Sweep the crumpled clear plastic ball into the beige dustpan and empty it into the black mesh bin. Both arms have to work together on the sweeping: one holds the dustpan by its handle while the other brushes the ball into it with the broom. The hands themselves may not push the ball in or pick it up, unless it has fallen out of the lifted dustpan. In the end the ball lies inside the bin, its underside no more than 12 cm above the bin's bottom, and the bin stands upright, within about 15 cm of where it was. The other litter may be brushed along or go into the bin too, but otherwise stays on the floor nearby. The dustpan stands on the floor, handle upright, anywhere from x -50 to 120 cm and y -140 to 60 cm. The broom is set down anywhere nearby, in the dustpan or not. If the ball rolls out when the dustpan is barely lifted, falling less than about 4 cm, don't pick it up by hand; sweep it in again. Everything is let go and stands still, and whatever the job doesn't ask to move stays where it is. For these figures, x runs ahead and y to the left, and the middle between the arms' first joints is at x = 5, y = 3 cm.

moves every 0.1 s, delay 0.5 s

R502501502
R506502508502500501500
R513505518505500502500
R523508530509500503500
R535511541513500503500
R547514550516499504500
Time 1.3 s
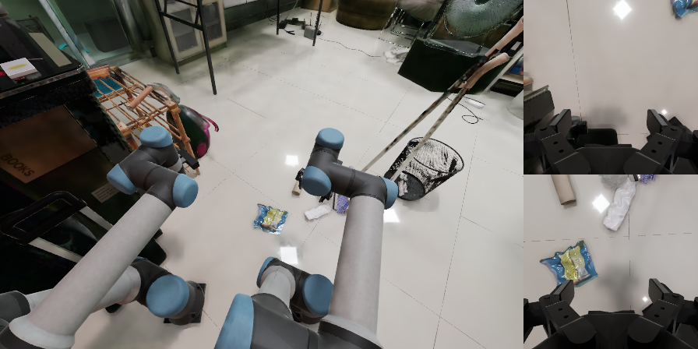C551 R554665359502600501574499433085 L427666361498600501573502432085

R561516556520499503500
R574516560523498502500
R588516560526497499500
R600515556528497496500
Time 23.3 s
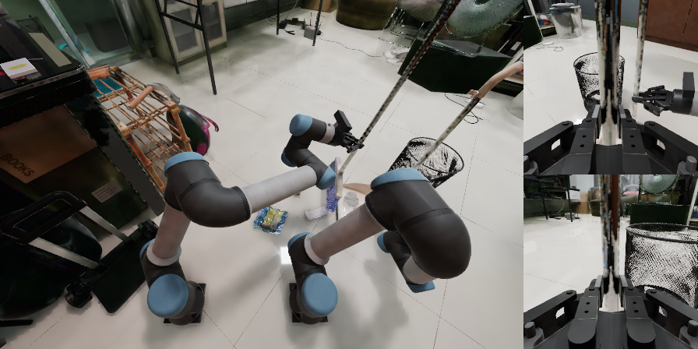C551 R667680384532518593595497468017 L601632401591540510510503400018

L471477516
L482485510
L489491505
L494494503
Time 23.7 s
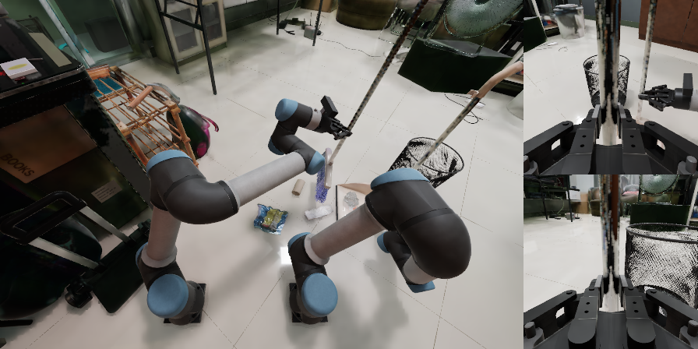C551 R667680384532518593595497468017 L588622409591540510509503400018

L496496502
L498497501
hold
hold
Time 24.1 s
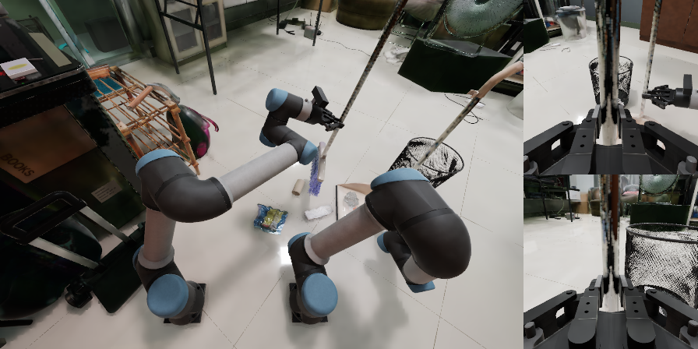C551 R667680384532518593595497468017 L581618412591540510509503400018

L501501499
L502501499
L502501499
L501501499
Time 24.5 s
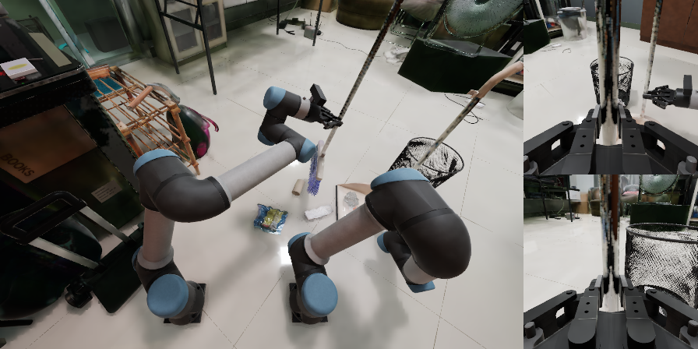C551 R667680384532518593595497468017 L580616413591540510510503401018

L501501499
L501501499
L501502499
L501502499
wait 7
R501491500500500502490
R502483499501500504490
R507460496502500507490
R513440493503500510490
R523425487503500509490
R531417482502500507490
R526434484501500504490
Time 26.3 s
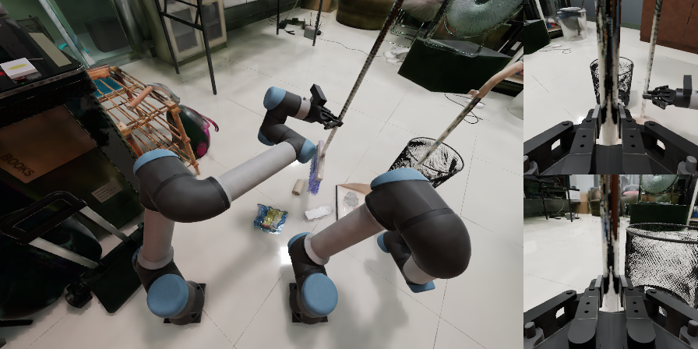C551 R667679384532519593595498468017 L580617413591540510510503401018

R530433482501501503490
R533431481
R538425478
R531439482
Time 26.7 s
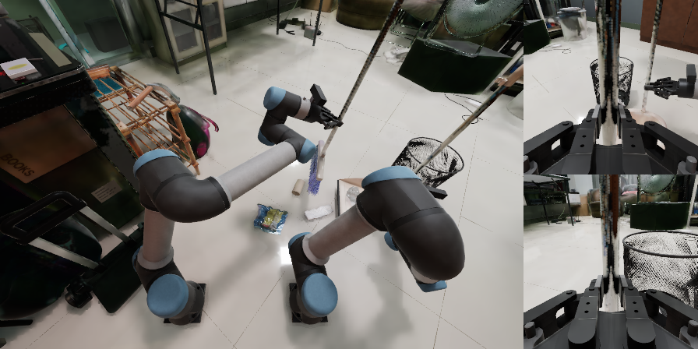C551 R671665382530519593595506468017 L580617413591540510510503401018

R533436481500501500490
R535432480500502500490
R539425478
R531439482
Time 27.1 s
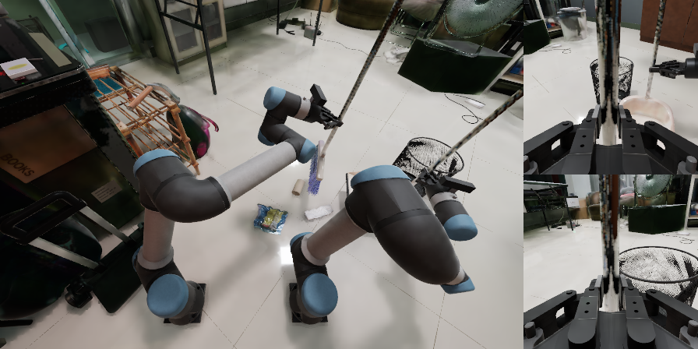C551 R679648378530519593594508468017 L580617413591540510510503401018

R533436481500503500490
R534432480500503500490
R538425478500503500490
R531439482
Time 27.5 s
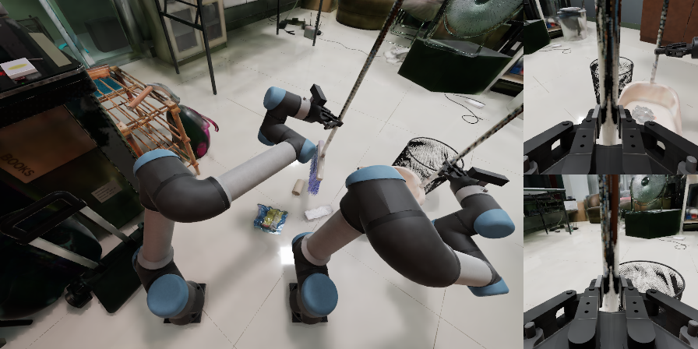C551 R687633374531519593594509467017 L580617413591540510510503401018

R533436480500503500490
R524454485
R517468489
R510482493
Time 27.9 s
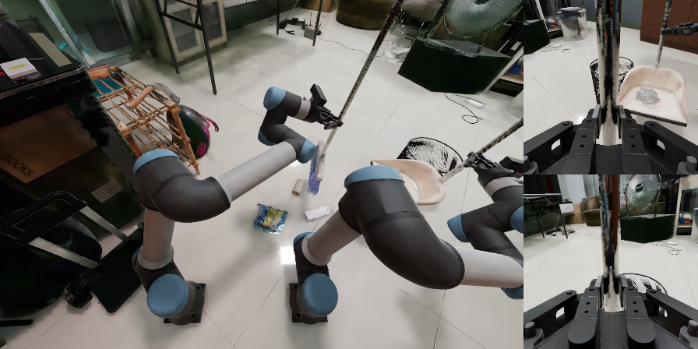C551 R696617370533519592593509465017 L580617413591540510510503401018

R506492496
R504497497
R503499498
R502500498
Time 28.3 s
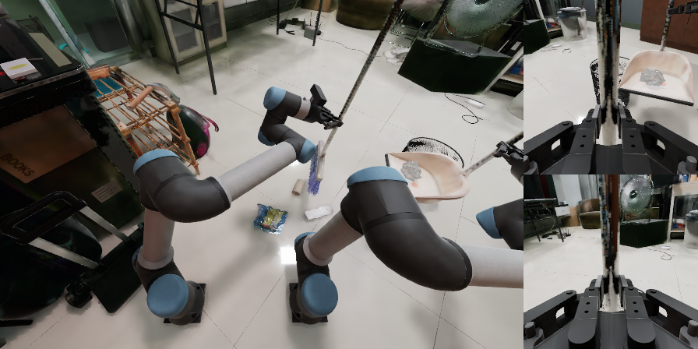C551 R702603366535519592592509463017 L580617413591540510510503401018

R502501499
hold
hold
hold
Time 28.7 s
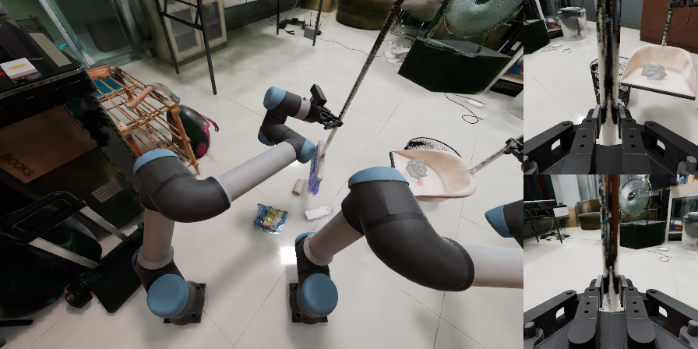C551 R703601365536519591592509462017 L580617413591540510510503401018

hold
hold
hold
R503499502500504500490
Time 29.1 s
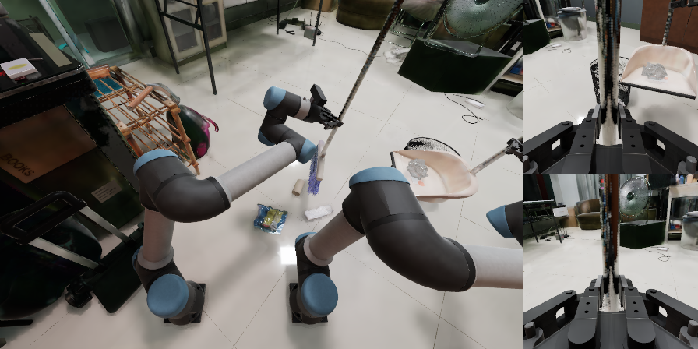C551 R704601365536520591592509462017 L580617413591540510510503401018

R506499503500508500490
R512498505500514500490
R517498506500520500490
R517499506500520500490
R519498507500522500490
R520498507500523500490
R518499507500521500490
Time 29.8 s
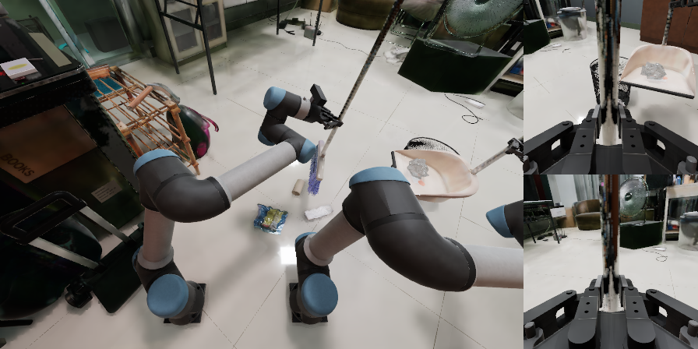C551 R705600365539519590591508458017 L580617413591540510510503401018

R519499507500522500490
R520498507500524500490
R518498506500521500490
R519496507500523500490
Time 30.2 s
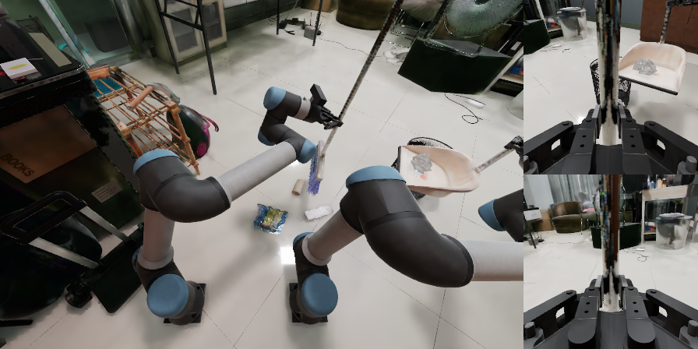C551 R710600366555520581582508443017 L580617413591540510510503401018

R520496507500524499490
R518496507500521499490
R518495507500523499490
R519495507500524499490
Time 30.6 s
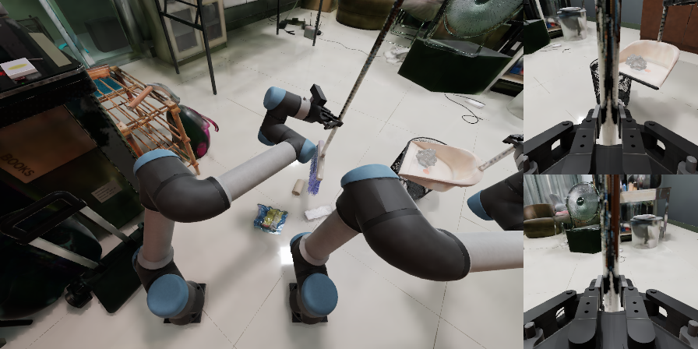C551 R715600368569520570570508429017 L580617413591540510510503401018

R517495506500521499490
R518495506499523499490
R518495506498523499490
R516495506498520499490
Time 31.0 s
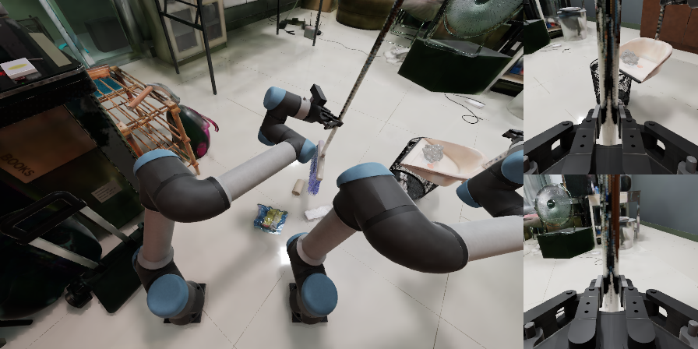C551 R720599369581520555555507417017 L580617413591540510510503401018

R516496506493521498490
R517496506489522496490
R518496507484523495490
R518495507481524495490
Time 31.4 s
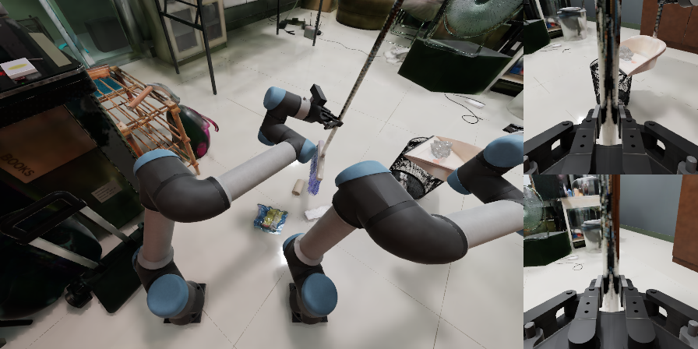C551 R724598370590520539538506408017 L580617413591540510510503401018

R511487518477518495490
R505479530475512495490
R499471542472507495490
R495466551471503496490
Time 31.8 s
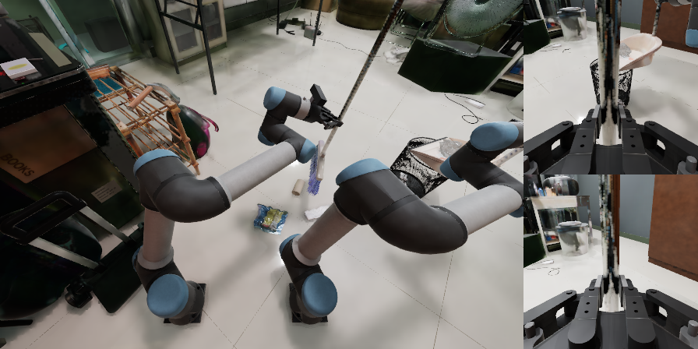C551 R729597371596519521521500402017 L580617413591540510510503401018

R492463556470502496490
R491462559469501496490
R491463558470500496490
R491464556470500496490
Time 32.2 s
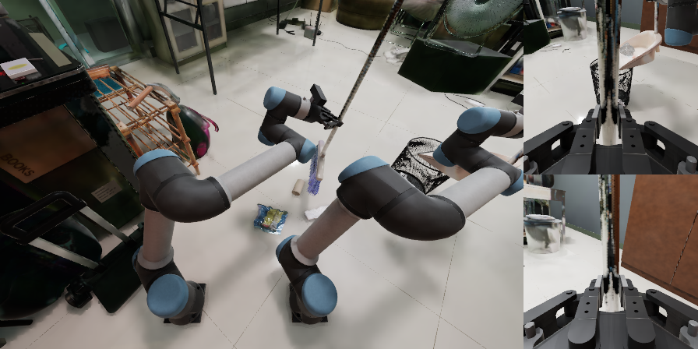C551 R732594376599517503507480402017 L580617413591540510510503401018

R491467552471500496490
R491469549472500497490
R493477537479500498490
R494485525486500499490
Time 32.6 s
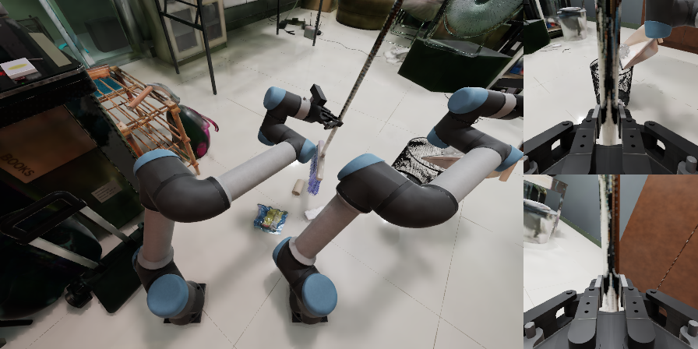C551 R730585389599513498504456410017 L580617413591540510510503401018

R496491514492500499490
R497495508496500499490
R498498504
R498499503
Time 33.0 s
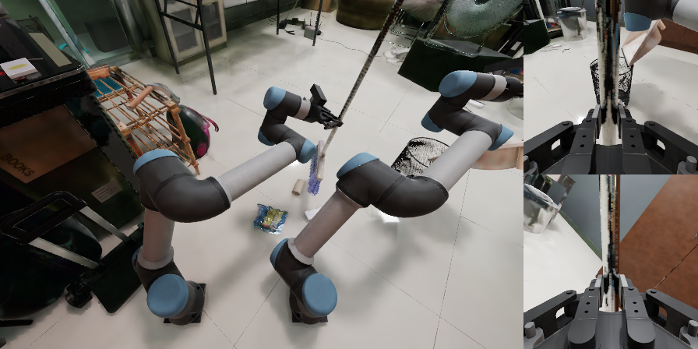C551 R729578401600509496502436423017 L580617413591540510510503401018

R498499502
hold
hold
hold
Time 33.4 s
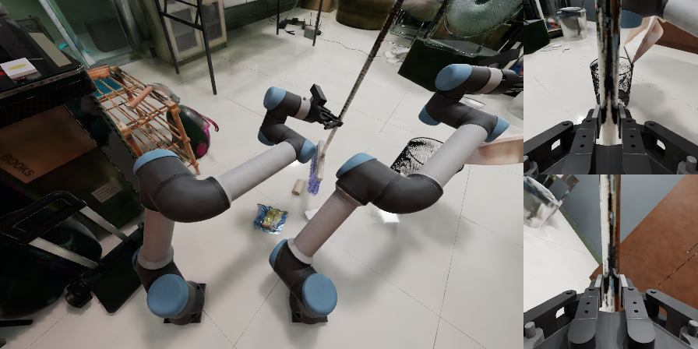C551 R728576405600508495502431427017 L580617413591540510510503401018

hold
hold
R496503502502498502490 L496502504501498504490
R491505506504495503490 L492505508501495508490
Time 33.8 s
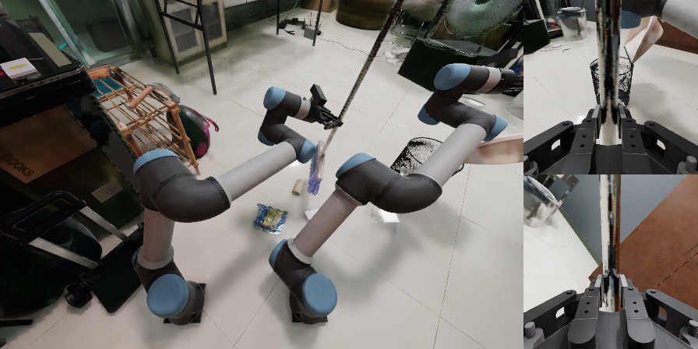C551 R728575405600507495501431428017 L580617413591540510510503401018

R487508509507492505490 L488507512502492511490
R487507509506492504490 L488505510502492511490
R485507510507491505490 L486506511502492512490
R484507510508491505490 L486506511502492512490
R482508511509490505490 L485507511502491513490
R485507509507491505490 L487505509502492511490
R484507509508491505490 L487507509502492511490
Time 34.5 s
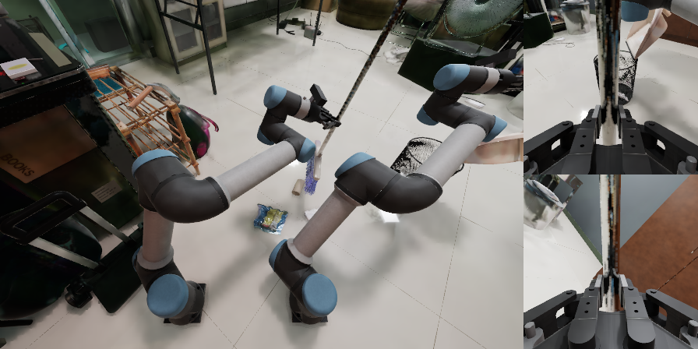C551 R726577407600510500506434425017 L578619415588546514514504401018

R484507509508491505490 L488508509502493511490
R483508510509490505490 L487510509502493512490
R482508510509490505490 L487511510502493512490
R482509510509490506490 L487512509501493512490
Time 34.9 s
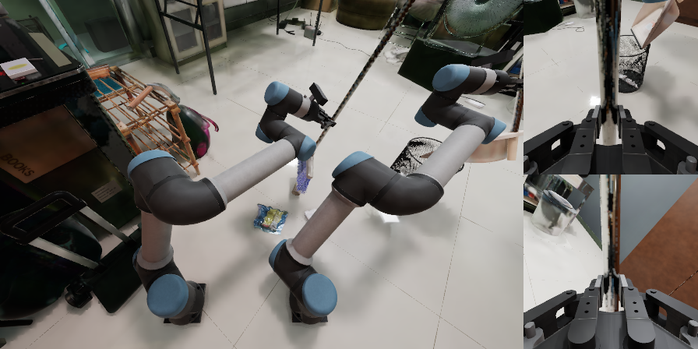C551 R722579410599514508515439422017 L575621418581554521521507402018

R482509510509489506490 L488513509501494512490
R482509510509489506490 L489514508501494511490
R482508510509489506490 L489515508501495511490
R482508510509489506490 L490516507500495510490
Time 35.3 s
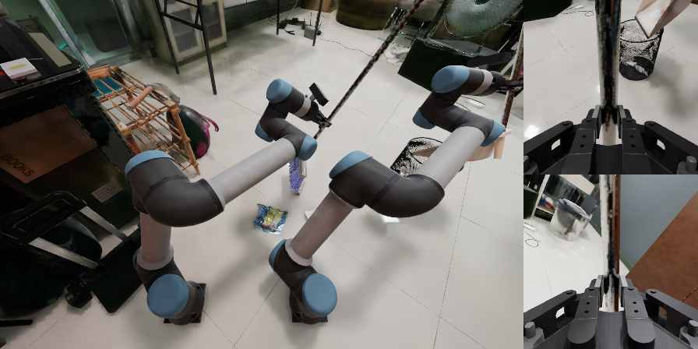C551 R718581413597517517524445420017 L571624421574562527526510404018

R481508510510489506490 L490517507500495510490
R481509510510489506490 L491519507500496510490
R482509510510490506490 L492520507500496510490
R482509510510490506490 L492521507499496510490
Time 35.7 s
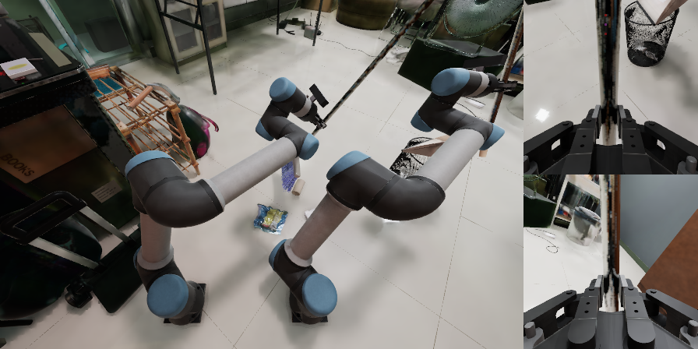C551 R713583416594520527534453419017 L568628424566569531530514406018

R482509510509490506490 L493522507499496510490
R481509510509489506490 L493522507499496510490
R482508510509489505490 L493522507499496509490
R481508510509489505490 L493522507499496509490
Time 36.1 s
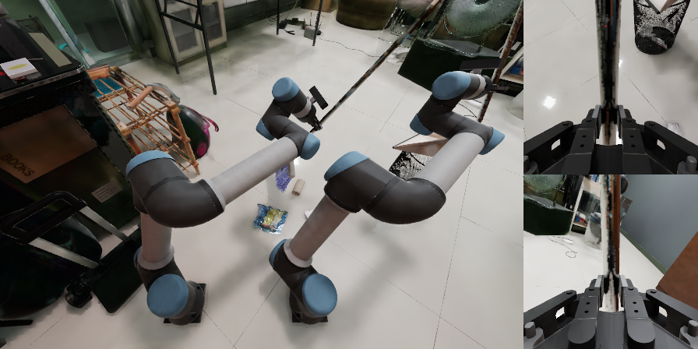C551 R709586419590522538544461419017 L565632426559574533533516407018

R482508510510489506490 L493522507499496509490
R481509510510489506490 L492523507499496510490
R482509510510489506490 L493522507500497510490
R482509510509489506490 L493522507500497509490
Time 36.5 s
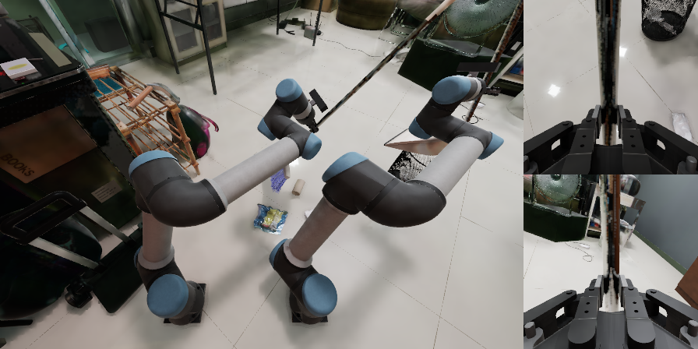C551 R704588422585524547553470421017 L563638428551579534535518408018

R482510510509490506490 L493522507500497509490
R482510510509490505490 L493523507499497509490
R482510509509490505490 L493523506499496509490
R483512508508490505490 L493523506499496509490
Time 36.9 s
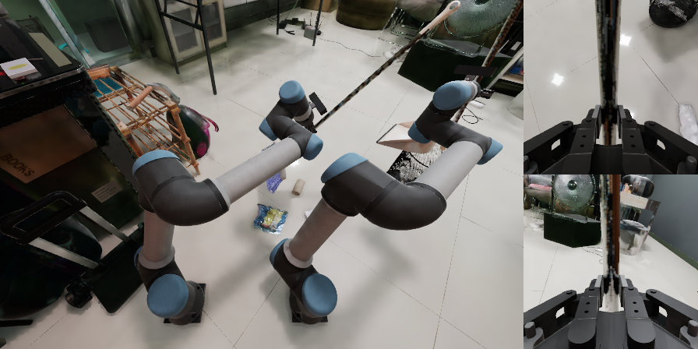C551 R699590425579524557561479424017 L561643430544583535536520409018

R485514507507490504490 L493523506499496509490
R486516506506491504490 L493523506499497508490
R486517506505491504490 L493523506499497508490
R486518506505491503490 L493523506499497508490
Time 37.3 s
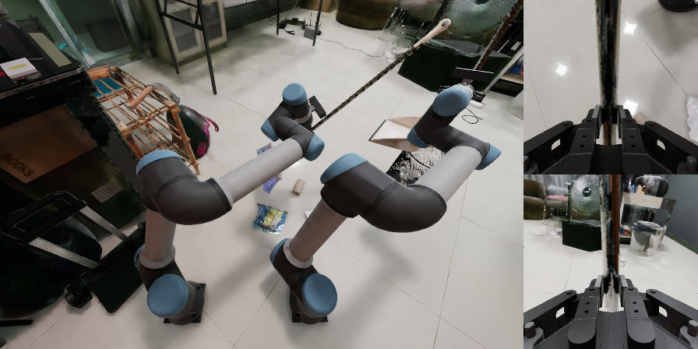C551 R695593428572523565569487429017 L558648432537586536537522410018

R488516504504492503490 L495520505499497507490
R490517503504493502490 L495520505499497507490
R491518502503494502490 L495521505499497506490
R492519502503494502490 L495522506499497506490
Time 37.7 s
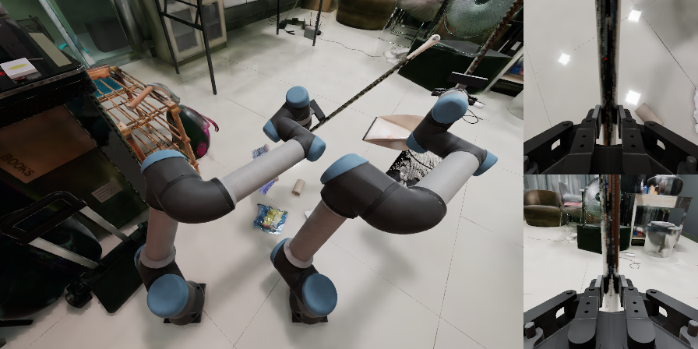C551 R691597431566521572575494434017 L556653434530588536539524411018

R492521502502494501490 L494523506499497506490
R492522502502494501490 L494523506498497507490
R493524502502493501490 L493523506498497507490
R493525503501493502490 L493524507498497507490
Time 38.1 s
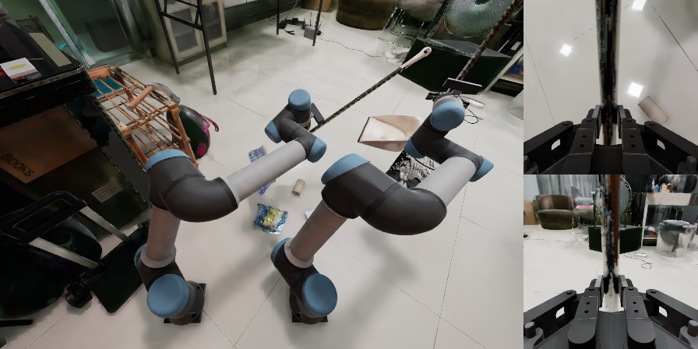C551 R688601432560520577579498439017 L554658435523590536540525412018

R495522502501494502490 L494520506499498506490
R495523501501495501490 L493520506499498505490
R496524501500495501490 L493521506499498505490
R496525501500495501490 L493522506499497505490
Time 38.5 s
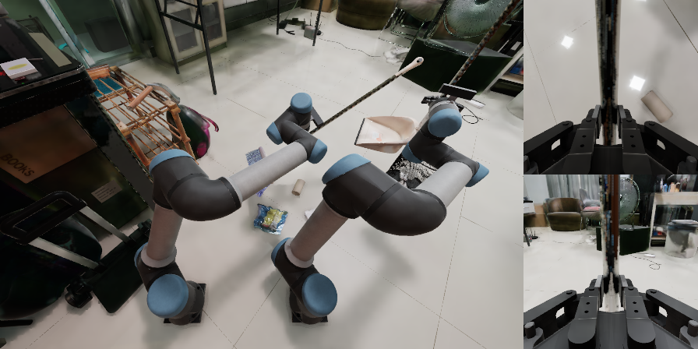C551 R685605433556519581582499443017 L553663437518592536541526412018

R496526501500495501490 L492524507499497506490
R496527500500495501490 L492524507498497506490
R497527500500495500490 L492525507498497506490
R497528500500495500490 L492524507498497506490
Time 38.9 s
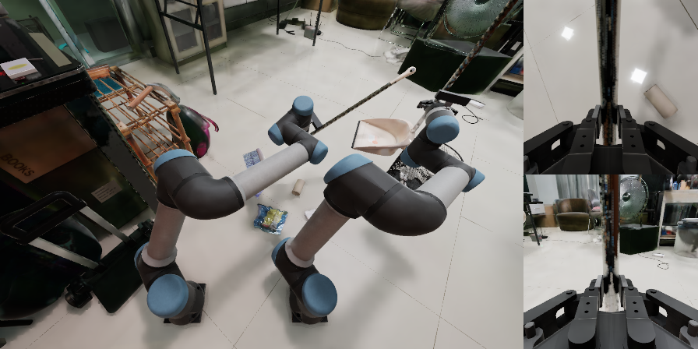C551 R684610434551518584585500448017 L551668438513593535541527413018

R497524500500496500490 L493521506499497505490
R497524500500496500490 L493521506499497505490
R497524500499496500490 L493521506499497505490
R497525500499496500490 L493522506499497505490
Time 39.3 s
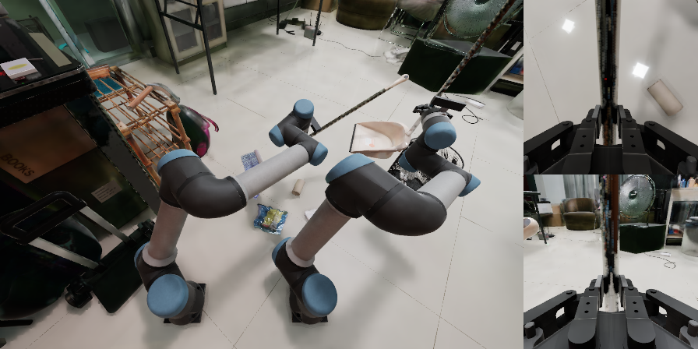C551 R682615434547518586588501452017 L550673439508594534542528413018

R497526500499496500490 L493523507498497505490
R497527500500495500490 L493523507498497505490
R496528500500495500490 L492524507498497505490
R496528500500495501490 L492524507498497505490
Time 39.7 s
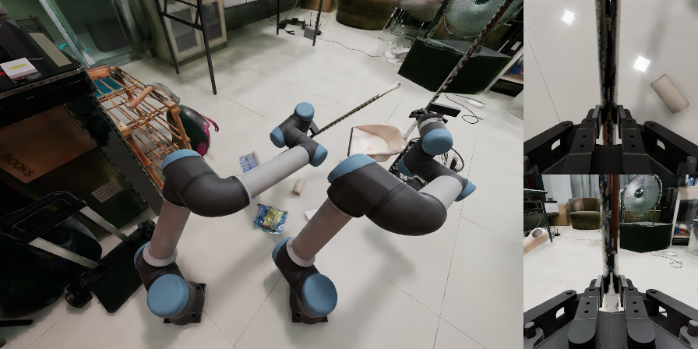C551 R681620435544518588589501455017 L548678441504594533543528414018

R497524500500496501490 L493521506499498505490
R497524500499496501490 L493521506499498505490
R497524500499496500490 L493521506499498505490
R497525500499496500490 L493522506499497505490
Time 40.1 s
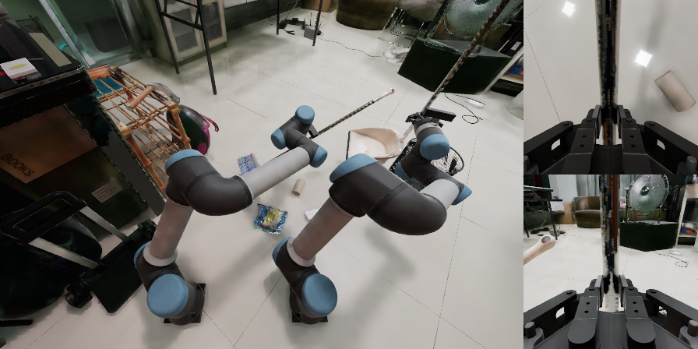C551 R680626435541518590591500458017 L547684442499595531544528415018

R497526500499495500490 L492523507498497505490
R496527500500495500490 L492523507498497506490
R496527500500495500490 L492524507498497506490
R496528500500495500490 L492524507498497506490
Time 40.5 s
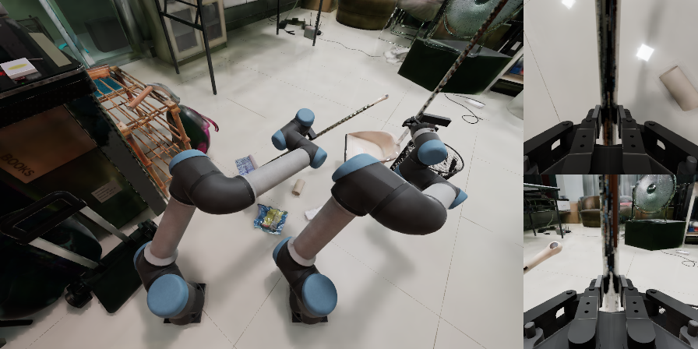C551 R678631436537518591592500462017 L545689444495595530544529415018

R497524499500496500490 L493520506499498505490
R497524499499496500490 L493520506499498505490
R497524499499496501490 L493520506499498505490
R497525500499496501490 L492522507498498505490
